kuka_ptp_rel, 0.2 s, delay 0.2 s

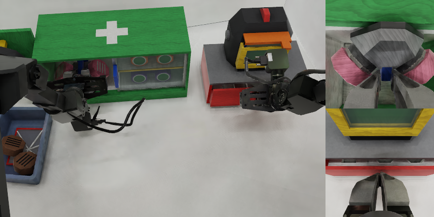R joints 12 19 45 37 -16 -25, 416 -236 73, 64 -1 -77, -2 -100 0, 0. L joints -10 32 34 162 43 6, 512 233 95, 90 2 -44, -2 100 0, 12. Camera -104 59 826, 55 -4 -83, -7 -100 0

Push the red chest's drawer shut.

R: PTP_REL {A1 0.01, A2 0.19, A3 -0.50, A4 0.73, A5 0.25, A6 -0.74}
L: PTP_REL {A1 0.07, A2 0.77, A3 -0.96, A4 -0.07, A5 -0.19, A6 0.12}
L: GRIP(0.0)
